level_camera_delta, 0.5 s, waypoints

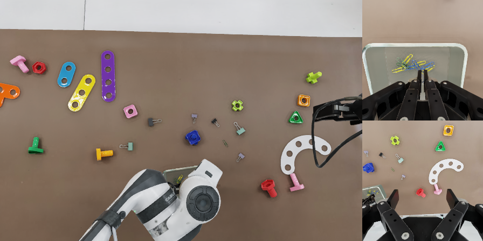R 372 537 86, -1 100 -2, 100 1 -8, 87. L 55 833 -94, -1 100 -1, 99 1 14, 7. Camera 883, 3 99 15, 100 -3 0

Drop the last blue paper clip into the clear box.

R500500500500500500501 L511497507501502499494
